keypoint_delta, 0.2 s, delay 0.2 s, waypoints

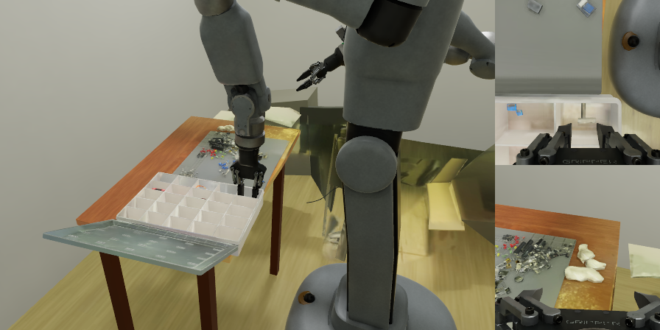R 176 458 1372, -80 59 10, 11 -1 99, 102. L 2 624 887, -1 100 0, 96 1 -29, 29. Camera 648, 0 50 87, 100 0 0

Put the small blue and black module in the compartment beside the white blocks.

L500450510497500509503500491
